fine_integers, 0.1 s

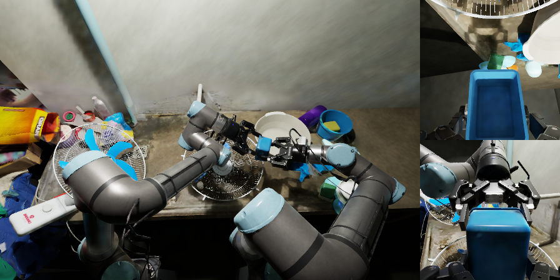R 446 -277 290, 33 86 -38, 93 -36 0, 68. L 458 -248 318, -33 -86 -39, 93 -36 1, 87. Camera 5 -29 1058, 55 -2 -84, -3 -100 0
44645,-27737,28995,-18031,-12334,-12105,6831,45752,-24827,31849,18134,12339,-11992,8745

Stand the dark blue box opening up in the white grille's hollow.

44619,-27723,28989,-18024,-12337,-12121,2869,45421,-25651,31145,18148,12397,-12034,8337
